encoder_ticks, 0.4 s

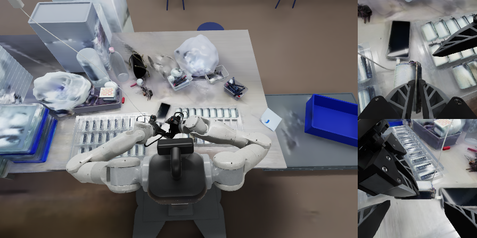R joints -48 -43 22 -126 56 45 -3, 325 69 161, 27 72 -64, 94 -35 0, 78. L joints 68 -30 -46 -140 -112 42 68, 330 109 155, 47 -26 -84, -35 -93 9, 6. Camera -164 -14 1232, 46 0 -89, -3 -100 -2
1505,1557,2302,617,2682,2559,2019,78,2820,1712,1525,452,771,2522,2817,6

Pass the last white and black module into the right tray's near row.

1525,1561,2281,617,2697,2547,2007,80,2818,1708,1527,452,770,2522,2820,0
